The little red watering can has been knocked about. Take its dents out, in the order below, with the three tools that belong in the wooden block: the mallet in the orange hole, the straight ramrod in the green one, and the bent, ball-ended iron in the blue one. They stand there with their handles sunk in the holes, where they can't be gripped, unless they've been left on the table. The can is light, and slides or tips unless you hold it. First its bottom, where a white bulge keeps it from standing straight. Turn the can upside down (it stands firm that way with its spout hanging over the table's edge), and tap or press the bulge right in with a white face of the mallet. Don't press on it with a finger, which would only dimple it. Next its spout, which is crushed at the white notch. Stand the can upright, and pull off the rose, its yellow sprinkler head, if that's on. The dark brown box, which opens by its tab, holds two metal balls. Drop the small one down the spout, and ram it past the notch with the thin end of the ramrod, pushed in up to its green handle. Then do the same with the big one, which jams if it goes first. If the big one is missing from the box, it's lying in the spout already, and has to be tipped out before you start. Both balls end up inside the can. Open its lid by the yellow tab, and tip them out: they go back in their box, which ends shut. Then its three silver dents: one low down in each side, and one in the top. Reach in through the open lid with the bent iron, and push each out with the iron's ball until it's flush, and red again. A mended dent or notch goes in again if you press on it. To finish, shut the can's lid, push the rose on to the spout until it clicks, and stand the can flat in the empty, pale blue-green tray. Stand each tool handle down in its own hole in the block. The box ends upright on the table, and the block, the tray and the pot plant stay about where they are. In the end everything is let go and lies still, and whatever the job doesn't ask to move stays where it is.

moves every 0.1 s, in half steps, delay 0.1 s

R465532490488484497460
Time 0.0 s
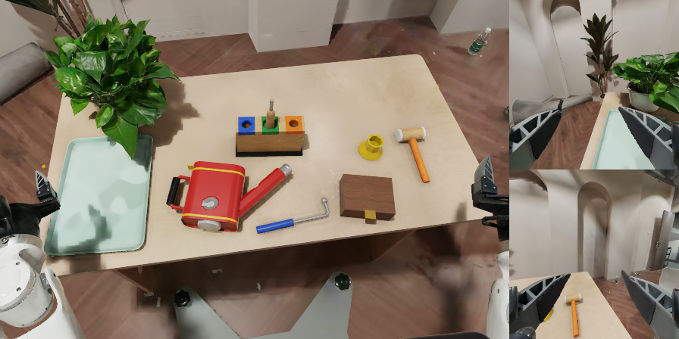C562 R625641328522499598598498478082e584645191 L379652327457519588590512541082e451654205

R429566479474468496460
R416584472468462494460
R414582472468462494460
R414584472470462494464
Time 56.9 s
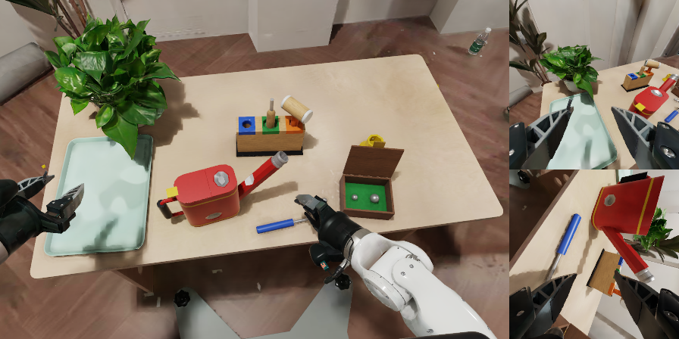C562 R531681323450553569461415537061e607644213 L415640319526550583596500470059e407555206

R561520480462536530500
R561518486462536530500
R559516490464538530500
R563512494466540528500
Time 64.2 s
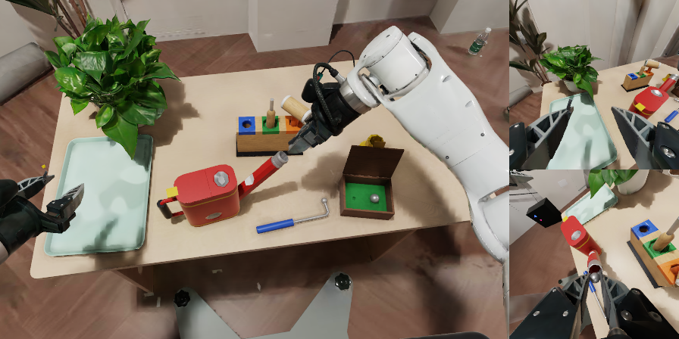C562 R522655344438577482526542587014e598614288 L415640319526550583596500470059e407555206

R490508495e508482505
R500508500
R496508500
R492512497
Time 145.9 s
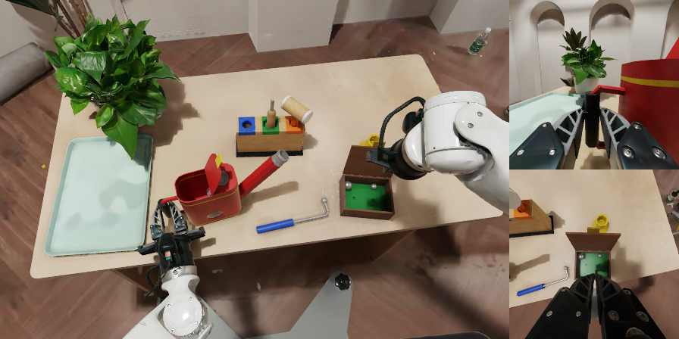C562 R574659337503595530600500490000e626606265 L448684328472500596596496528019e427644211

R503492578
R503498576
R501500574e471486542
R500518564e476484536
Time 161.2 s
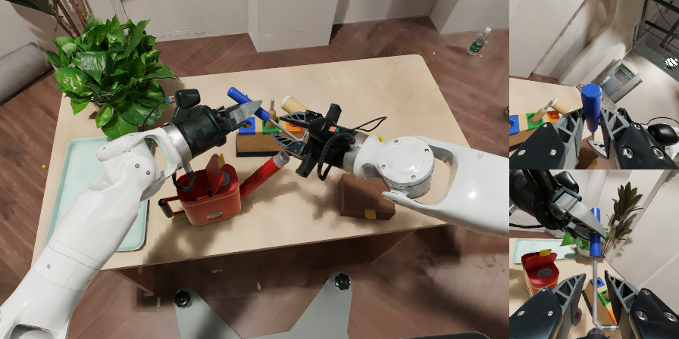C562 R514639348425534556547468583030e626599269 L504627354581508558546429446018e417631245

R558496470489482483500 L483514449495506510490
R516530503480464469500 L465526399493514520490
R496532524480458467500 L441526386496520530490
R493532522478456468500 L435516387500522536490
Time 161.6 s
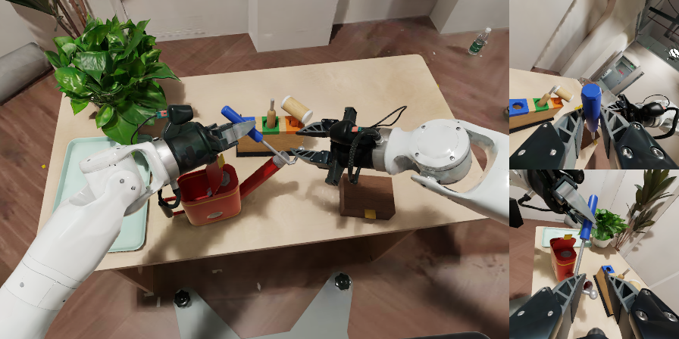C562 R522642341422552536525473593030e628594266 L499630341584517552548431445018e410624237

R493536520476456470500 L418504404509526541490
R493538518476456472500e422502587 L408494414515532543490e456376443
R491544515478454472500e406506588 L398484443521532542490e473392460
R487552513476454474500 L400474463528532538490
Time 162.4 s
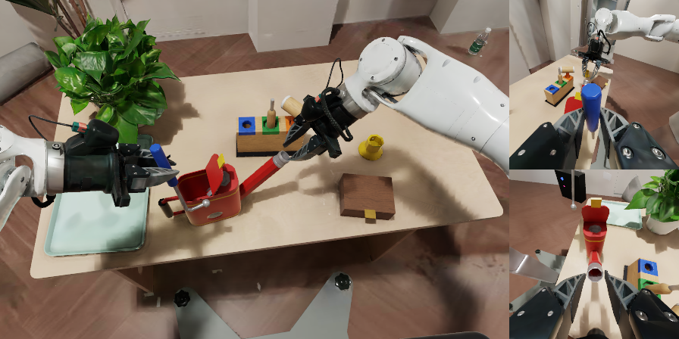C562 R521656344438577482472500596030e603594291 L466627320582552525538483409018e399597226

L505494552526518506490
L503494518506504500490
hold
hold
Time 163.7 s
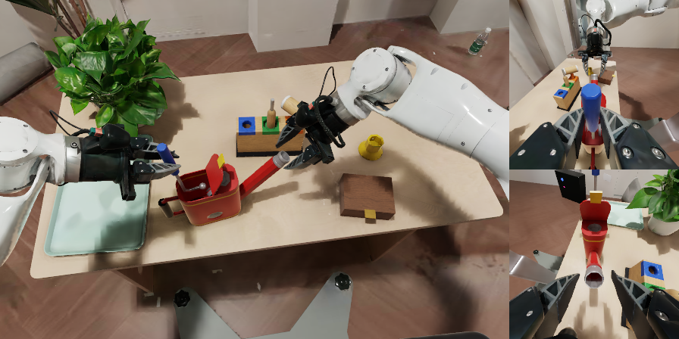C562 R517662344437576482471499596051e602596292 L465640329582551525529500404018e403611234

R483524491 L512552503
R482524493 L516552505
R483526491 L520554501
R490516495 L510530501
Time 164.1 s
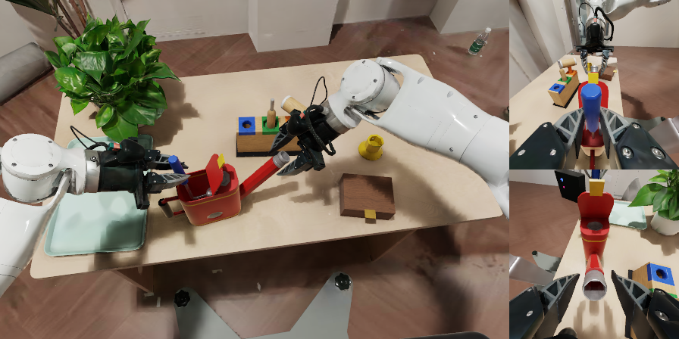C562 R514666343437575482471499596051e600599292 L468651330582551525529500404018e404615235

R492512495 L508524501
R492512497 L508526503
R492514495 L510528501
R494512496 L508522501
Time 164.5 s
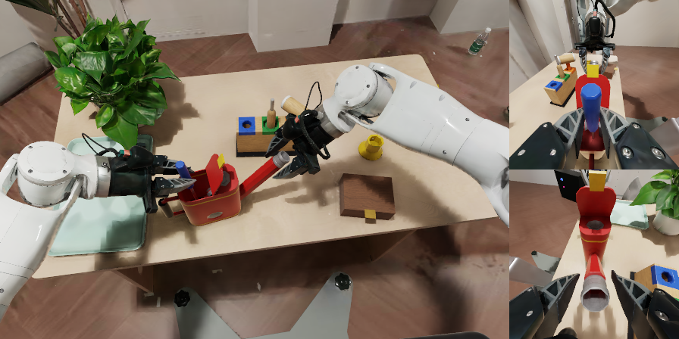C562 R512668342437575482471499596051e598600293 L470656330582551525529500404018e406617235

R494510496 L506518500
R496508498 L506516500
R496508498 L506516502
R496508498 L506516500
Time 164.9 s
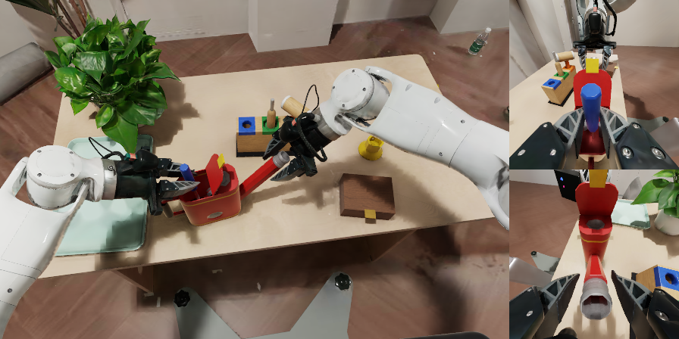C562 R510670342437575481471500596051e598600293 L471660330582551525529500404018e406619236

R496508498 L504514500
R498506498 L502510500
R500504498 L502506500
hold
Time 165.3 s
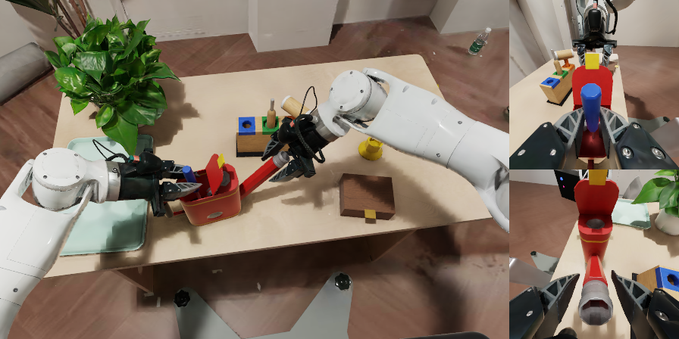C562 R510671342437575481471500596051e597601293 L472662330582551524529500404018e407620236

hold
hold
R500502498500500500460
R500502500500500500460
R500500500500500500463
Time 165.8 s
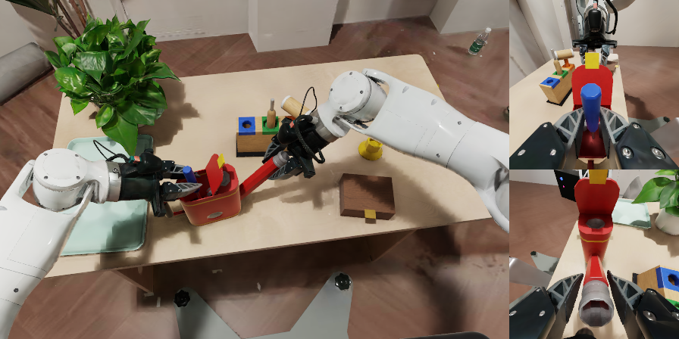C562 R510671342437575481471500596035e597601293 L472662330582551525529500404018e407620236

R500500500500500500470
R500500500500500500470
R500500500500500500470
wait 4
L497500510
L493498520
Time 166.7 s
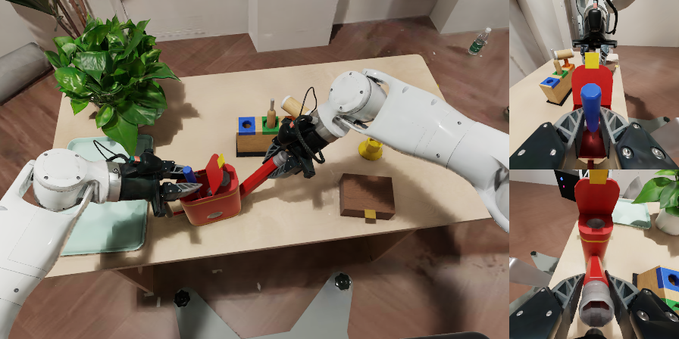C562 R510671342437575481471500596031e597601293 L472662331582551525529500404018e407620237

L493496522
L495496520
L495498518
L493494520
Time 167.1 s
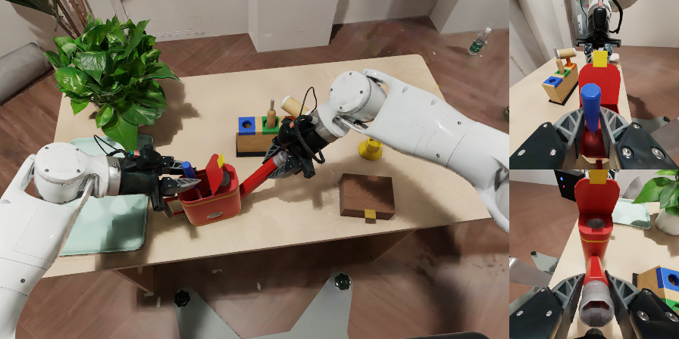C562 R510671342437575481471500596031e597601293 L471663334582551524528499404018e409621240

L493494520
L495494520
L495494514
L495494510
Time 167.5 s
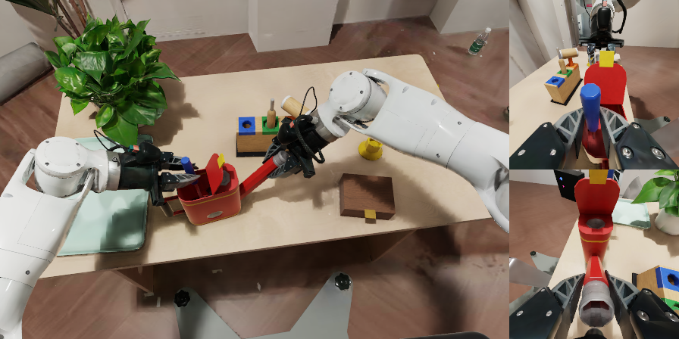C562 R510671342437575482472499596031e597601293 L470663336583551523528499404018e410622242

L500494494
L503494478
L495496462
L483500449
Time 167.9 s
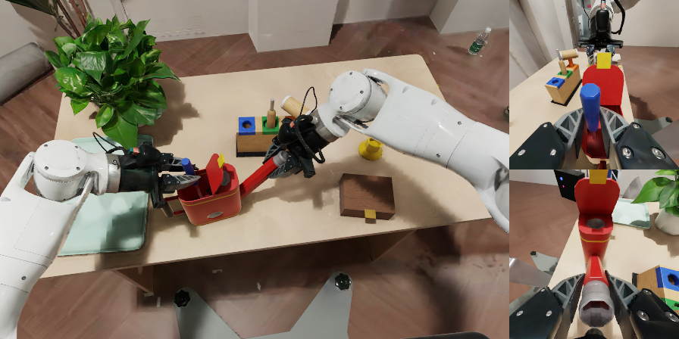C562 R510671342437575482472500596031e597601293 L470662334582551525529500404018e408621239

L487500459
L496500472
L503498478
L505500480
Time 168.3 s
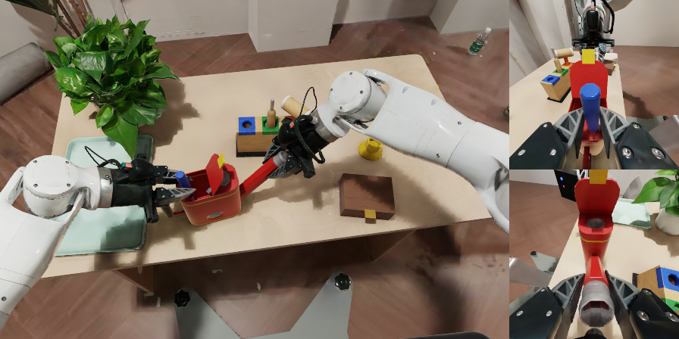C562 R510671341437575481471500596031e597601293 L469662327582551525529500404018e405617233

L507500478
L508500476
L507500478
L505500480
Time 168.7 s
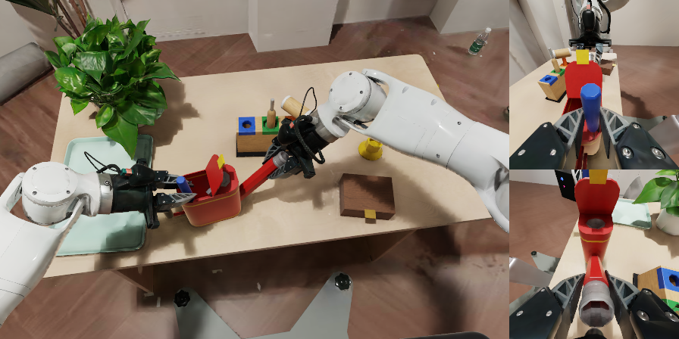C562 R510671341437575481471500596031e597601293 L469662325582551526530501405018e404615230

L505500484
L505502488
L500502506
L495502522
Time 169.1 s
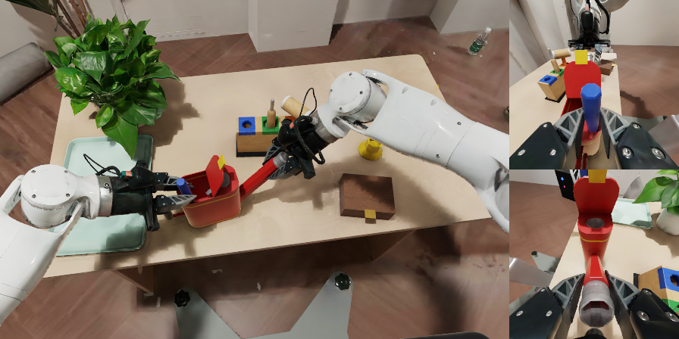C562 R510671341437575481471500596031e597601293 L469662324582551525529501404018e404615231

L504478530
L516452529e511514523
L527436522e509508519
L531430518
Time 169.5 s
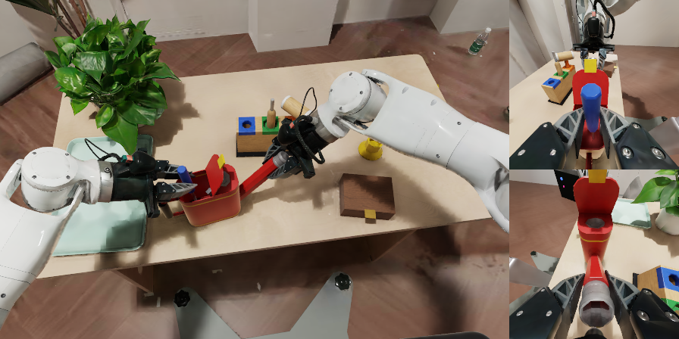C562 R510671341437575481471500596031e597601293 L471657329582552525529499404018e406618234

L523448510
L522456505
L522456505
L520456505
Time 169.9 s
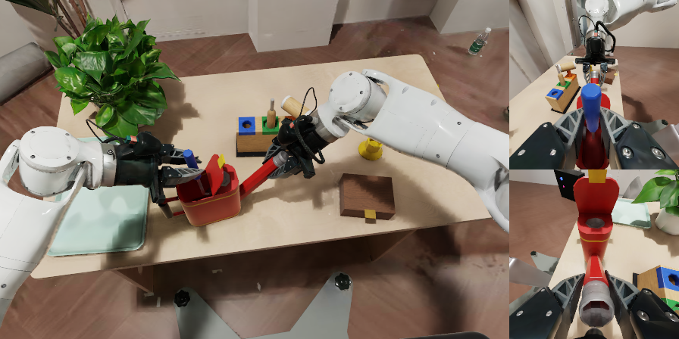C562 R510671342437575481471500596031e597601293 L475647332582552525529500404018e406617237

L514464501
L508474499
L504478498
L502480498
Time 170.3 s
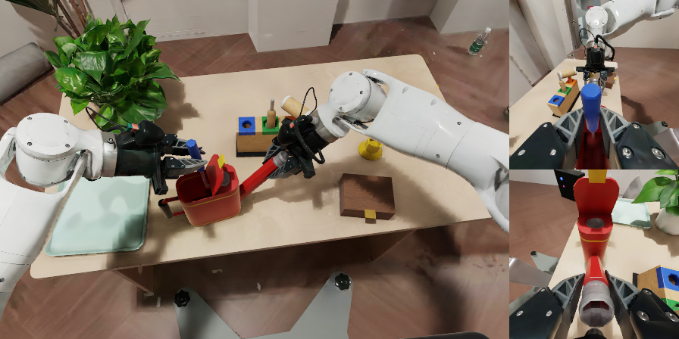C562 R510671341437575481471500596031e597601293 L477641332582551525529500404018e406617239

L502476498
L502476498
L500476496
L500478496
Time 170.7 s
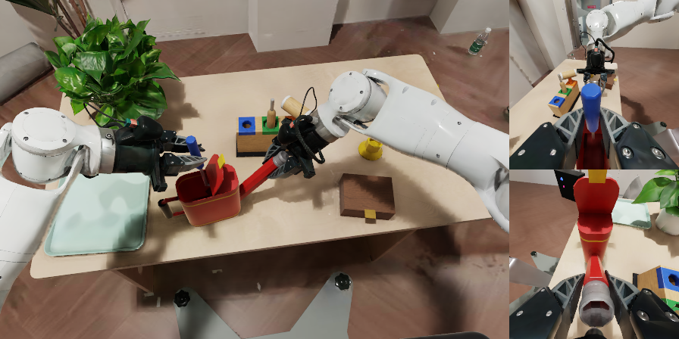C562 R510671341437575481471500596031e597601293 L477638332582552525529499404018e406616240

L502480498
L502492498
R502504500 L502500498
L500510496
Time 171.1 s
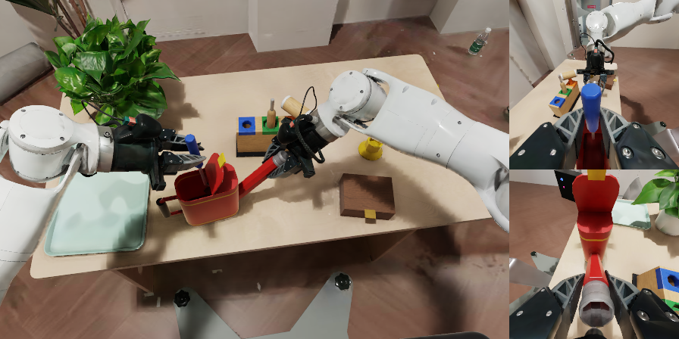C562 R510671342437575481471500596031e597601293 L477637332582552525529500404018e406616240

L500514496
L500514498
R498496500 L500514498
R498496500 L500516498
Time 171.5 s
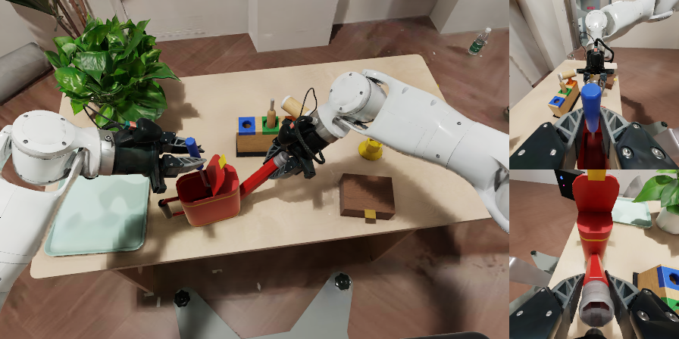C562 R510672341437576481471500596031e597601293 L477640332582551525529500404018e406616239

L500518496
L500516496
L500510496
L500504498
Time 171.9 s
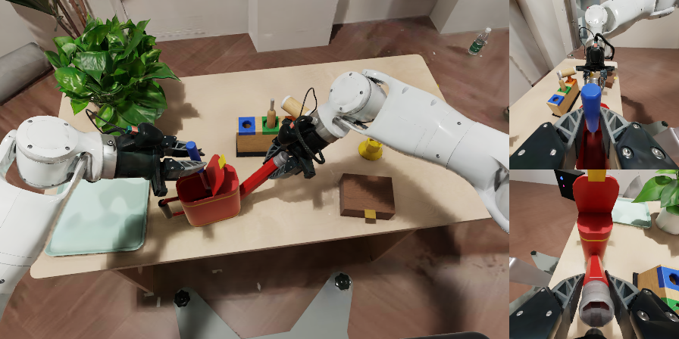C562 R510671341437575481471500596031e597601293 L477642332582551525529500404018e406617239

hold
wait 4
L480500493
L459498485500500498490
L441496486
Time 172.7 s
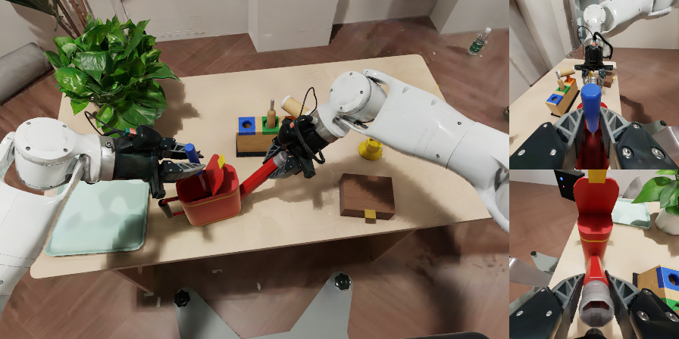C562 R510671342437575481472500596031e597601293 L475643331583551524528500404018e406616238

L441496486
L460464491
L478434497
L490412501
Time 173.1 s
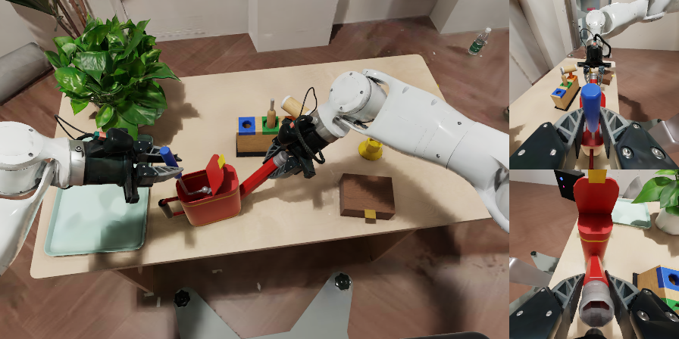C562 R510671342437575481472500596031e597601293 L466639328583550524529499404018e403612234

L496410502
L498444502
L498480502
hold
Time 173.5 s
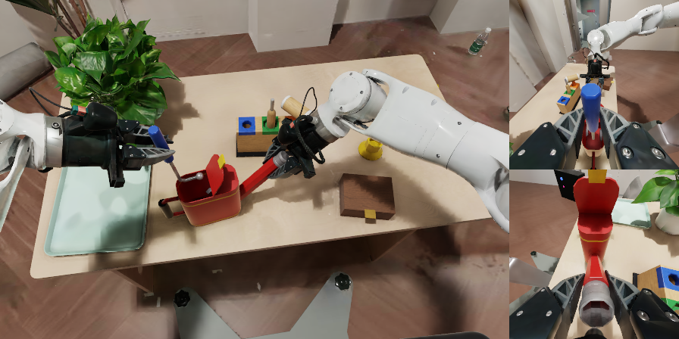C562 R510671342437575481471500596031e597601293 L465625328583550525529500404018e402608235

hold
R500500500500500500522 L507468486500500498490
R500500500500500500522 L516438473500500496490
R500500500500502500518 L526426472501500492490
L532430472499500488490
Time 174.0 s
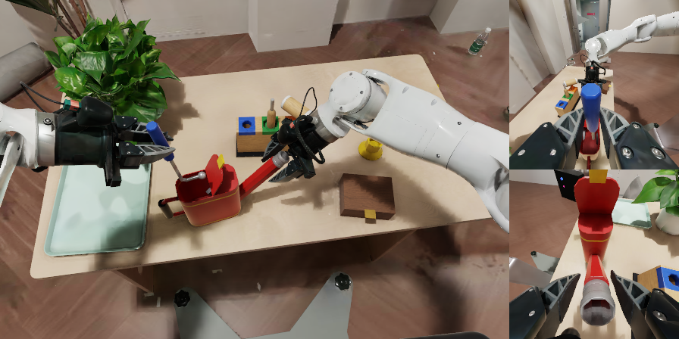C562 R510671341437575481471500596050e598601293 L468617325584548524529498404018e401606233

R531464510 L543442481495500480490
R563428518 L551450489494500472490
R569420519495510512500 L558474502492502465490
R558432506488516525500 L559490512492502465490
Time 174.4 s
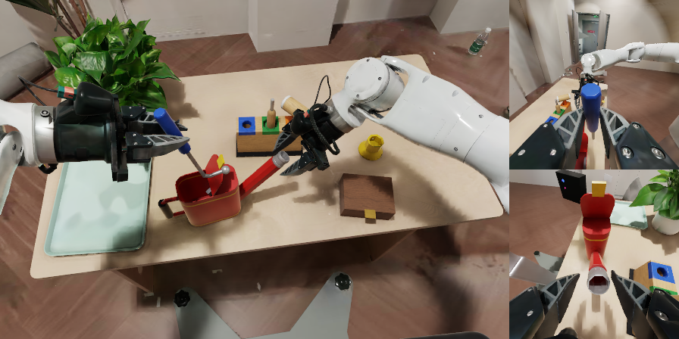C562 R518660343434572481473501596051e604598290 L478605322592531523527489404018e403610234

R547460489482522535500 L561510522490504463490
R537476480479526539500 L558520528490504463490
R534488472475524540500 L558532536490504465490
R534486472473522540500e542542449 L557538540490506465490
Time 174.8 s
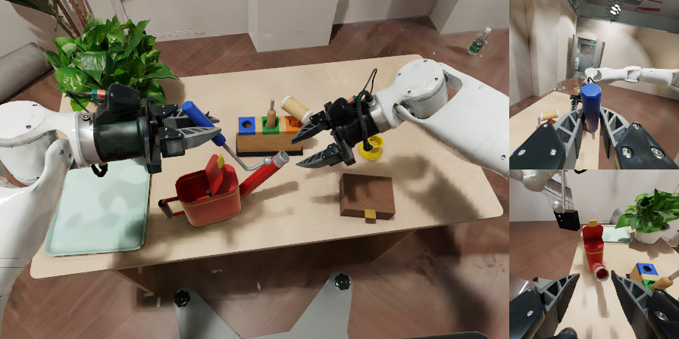C562 R525652341416551484486508599051e614600282 L489607327598510519521478405018e409621240

R534488472471518540500 L557544544492506469490
R530488472471516542500 L553546544492506473490
R532492474469516540500 L551546543494506476490
R534490474469514542500 L549548543493506478490
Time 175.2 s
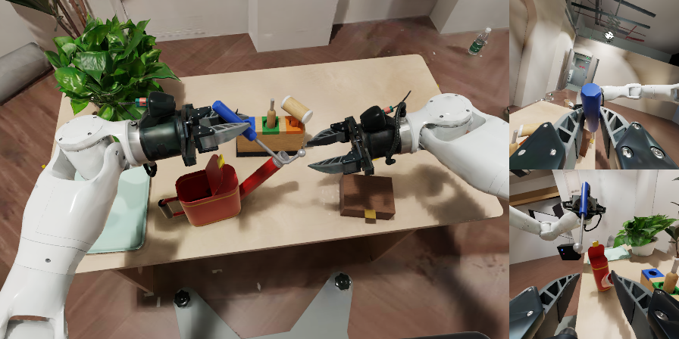C562 R530646335403519488493524597051e620607274 L500616335598490515511469405018e420632248

R521500483482508523500 L528528526495502486490
R509512493494504504500 L509508511
L498498502
hold
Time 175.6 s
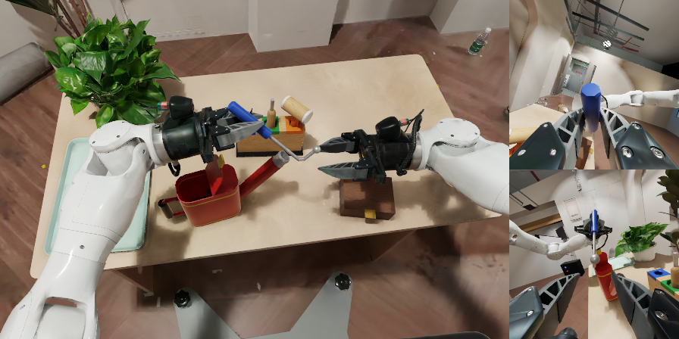C562 R534646333400504492493533594051e622610270 L505621339598483514507466406018e426636253

hold
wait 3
R484496501498496496480
R470492500499494492480
R464488500501492492488
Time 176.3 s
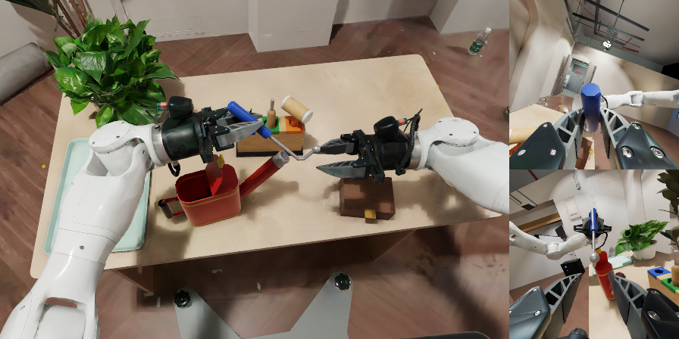C562 R531645333401507490493534594033e621610271 L505621340597483514507466406018e426636253

R478494499502494496500
R482498499
R482502497
R482502495
